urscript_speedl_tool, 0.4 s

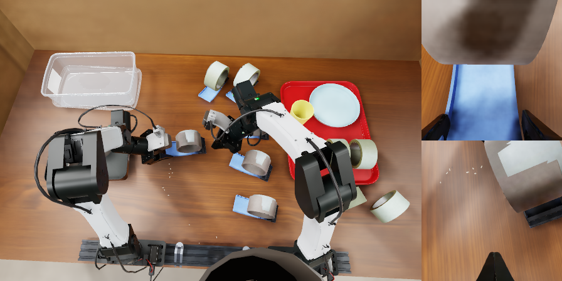R 12 785 315, -62 77 -15, 20 34 92, 0. L -151 880 341, 73 66 16, 17 5 -98, 54. Camera 908, 0 92 39, 100 0 0

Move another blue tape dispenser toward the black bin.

speedl(in_tool([0.000, 0.000, 0.000, 0.00, 0.00, 0.00]), a=5) # right
rq_move(254) # right
speedl(in_tool([0.001, -0.001, -0.001, 0.00, 0.01, 0.00]), a=5) # left
rq_move(40) # left
